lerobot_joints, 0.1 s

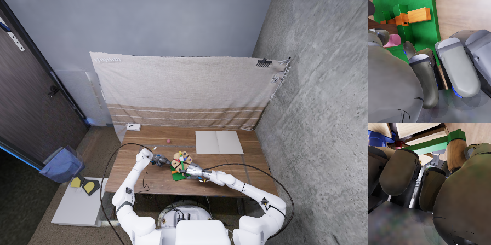R joints -15 -65 -70 -121 -41 11 -8, 435 49 181, 7 56 -83, -62 -63 -48, 23, tips -12 -151 234, -10 -179 234, 4 -138 136, 28 -137 128, 36 -151 114. L joints 14 45 44 -81 -9 40 -56, 553 167 117, -51 -74 -44, 49 17 -85, 23, tips -53 151 220, -51 181 220, -24 140 124, -1 144 121, 16 150 113. Camera -42 73 1317, 67 -2 -74, -2 -100 1
{"right_j1.pos": -14.5, "right_j2.pos": -65.4, "right_j3.pos": -69.6, "right_j4.pos": -121.2, "right_j5.pos": -41.1, "right_j6.pos": 11.4, "right_j7.pos": -8.2, "right_grip.pos": 25, "right_thumb_x.pos": -11.9, "right_thumb_y.pos": -151.4, "right_thumb_z.pos": 233.7, "right_index_x.pos": -10.0, "right_index_y.pos": -179.2, "right_index_z.pos": 234.0, "right_middle_x.pos": 3.7, "right_middle_y.pos": -138.2, "right_middle_z.pos": 136.1, "right_ring_x.pos": 28.2, "right_ring_y.pos": -136.9, "right_ring_z.pos": 127.7, "right_little_x.pos": 36.4, "right_little_y.pos": -150.8, "right_little_z.pos": 114.1, "left_j1.pos": 13.5, "left_j2.pos": 44.9, "left_j3.pos": 43.9, "left_j4.pos": -81.3, "left_j5.pos": -9.1, "left_j6.pos": 39.8, "left_j7.pos": -56.2, "left_grip.pos": 24, "left_thumb_x.pos": -53.3, "left_thumb_y.pos": 151.3, "left_thumb_z.pos": 219.8, "left_index_x.pos": -50.6, "left_index_y.pos": 180.8, "left_index_z.pos": 220.5, "left_middle_x.pos": -24.2, "left_middle_y.pos": 140.1, "left_middle_z.pos": 124.4, "left_ring_x.pos": -0.8, "left_ring_y.pos": 144.2, "left_ring_z.pos": 121.4, "left_little_x.pos": 16.0, "left_little_y.pos": 150.4, "left_little_z.pos": 113.2}

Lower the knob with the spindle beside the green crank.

{"right_j1.pos": -14.5, "right_j2.pos": -65.4, "right_j3.pos": -69.6, "right_j4.pos": -121.2, "right_j5.pos": -41.1, "right_j6.pos": 11.4, "right_j7.pos": -8.2, "right_grip.pos": 0, "right_thumb_x.pos": -11.8, "right_thumb_y.pos": -151.3, "right_thumb_z.pos": 233.7, "right_index_x.pos": -10.0, "right_index_y.pos": -179.3, "right_index_z.pos": 234.0, "right_middle_x.pos": 3.6, "right_middle_y.pos": -138.3, "right_middle_z.pos": 135.9, "right_ring_x.pos": 28.3, "right_ring_y.pos": -136.8, "right_ring_z.pos": 127.9, "right_little_x.pos": 36.3, "right_little_y.pos": -150.9, "right_little_z.pos": 114.0, "left_j1.pos": 14.5, "left_j2.pos": 47.3, "left_j3.pos": 42.9, "left_j4.pos": -81.0, "left_j5.pos": -9.6, "left_j6.pos": 36.7, "left_j7.pos": -56.9, "left_grip.pos": 28, "left_thumb_x.pos": -52.9, "left_thumb_y.pos": 152.1, "left_thumb_z.pos": 219.5, "left_index_x.pos": -50.3, "left_index_y.pos": 180.0, "left_index_z.pos": 220.2, "left_middle_x.pos": -24.2, "left_middle_y.pos": 140.2, "left_middle_z.pos": 124.3, "left_ring_x.pos": -0.8, "left_ring_y.pos": 144.2, "left_ring_z.pos": 121.4, "left_little_x.pos": 16.0, "left_little_y.pos": 150.4, "left_little_z.pos": 113.2}
